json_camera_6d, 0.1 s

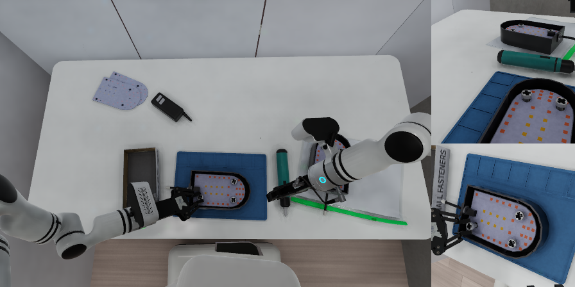R 146 127 677, -44 41 80, 85 -8 51, 22. L -51 154 787, 77 -14 62, 38 88 -28, 15. Camera 852, -3 -28 -96
{"right": {"position": [0.146, 0.127, 0.677], "rotation": [-0.276, -0.907, 0.317, 0.855, -0.081, 0.513], "gripper": 0.022}, "left": {"position": [-0.051, 0.154, 0.787], "rotation": [0.505, -0.449, -0.737, 0.381, 0.882, -0.277], "gripper": 0.015}}

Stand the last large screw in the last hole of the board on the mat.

{"right": {"position": [0.146, 0.127, 0.677], "rotation": [-0.276, -0.907, 0.318, 0.855, -0.080, 0.513], "gripper": 0.025}, "left": {"position": [-0.051, 0.154, 0.787], "rotation": [0.507, -0.450, -0.736, 0.381, 0.882, -0.277], "gripper": 0.011}}
